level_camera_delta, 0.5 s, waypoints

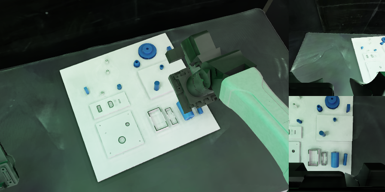R 131 663 276, -12 95 30, 91 -1 41, 51. L -306 545 93, -24 66 71, 95 0 32, 73. Camera 767, 0 91 42, 100 0 0

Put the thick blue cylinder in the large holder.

R499529499493499496501
